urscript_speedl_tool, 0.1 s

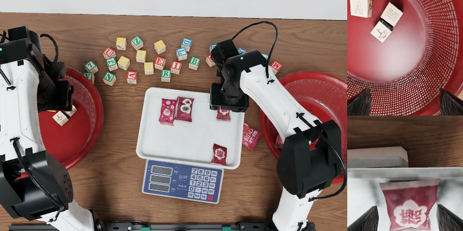R 181 811 331, 0 100 0, 100 0 -8, 54. L -276 728 292, 0 100 -1, 100 0 1, 62. Camera 913, 4 94 35, 100 -4 0

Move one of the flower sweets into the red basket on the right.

speedl(in_tool([0.000, 0.000, 0.000, 0.00, 0.00, 0.00]), a=5) # right
rq_move(119) # right
speedl(in_tool([0.000, 0.000, 0.000, 0.00, 0.00, 0.00]), a=5) # left
rq_move(97) # left
